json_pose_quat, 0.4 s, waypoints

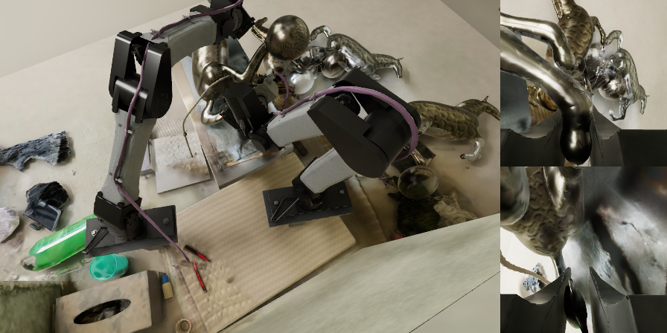R 290 -51 291, 85 17 -50, -31 -61 -73, 17. L 541 -154 344, 78 -31 -54, 13 -77 62, 16. Camera -165 -44 946, 37 -6 -93, -16 -99 0
{"right": {"position": [0.290, -0.051, 0.291], "rotation": [0.281, -0.797, 0.341, -0.412], "gripper": 0.017}, "left": {"position": [0.541, -0.154, 0.344], "rotation": [0.272, 0.855, 0.200, 0.394], "gripper": 0.016}}

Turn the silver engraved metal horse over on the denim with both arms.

{"right": {"position": [0.276, -0.025, 0.299], "rotation": [0.314, -0.810, 0.310, -0.385], "gripper": 0.000}, "left": {"position": [0.558, -0.130, 0.337], "rotation": [0.222, 0.849, 0.230, 0.420], "gripper": 0.000}}
